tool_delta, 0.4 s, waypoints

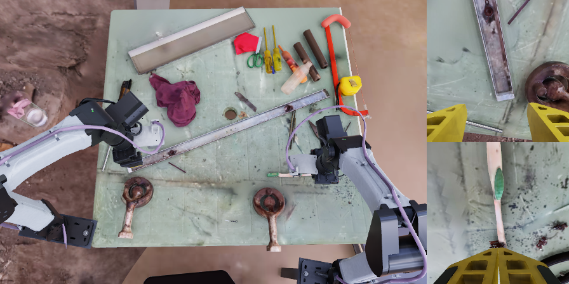R 303 1003 250, 0 100 2, 1 -2 100, 0. L -214 933 295, 17 99 2, 20 -1 -98, 51. Camera 1051, 0 95 32, 100 0 0

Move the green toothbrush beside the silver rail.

R559501466504516498540 L500500499501500500501
